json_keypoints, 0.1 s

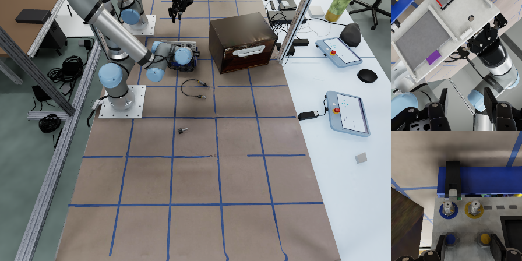R 396 -96 139, 6 81 -58, -100 7 0, 56. L 328 11 283, -7 -91 -41, 74 -33 59, 47. Camera 436 -1136 1006, 0 49 -87, 100 -1 0
{"right": {"points": [388.6, -193.3, 208.3, 433.9, -98.7, 138.6, 357.8, -93.1, 138.5]}, "left": {"points": [336.7, 119.9, 332.4, 352.5, 0.1, 302.2, 303.2, 21.9, 263.2]}}

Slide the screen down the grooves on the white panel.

{"right": {"points": [388.7, -193.5, 208.2, 413.9, -97.4, 138.5, 377.8, -94.8, 138.4]}, "left": {"points": [338.0, 118.8, 335.4, 339.2, -3.7, 313.5, 318.0, 23.8, 257.6]}}
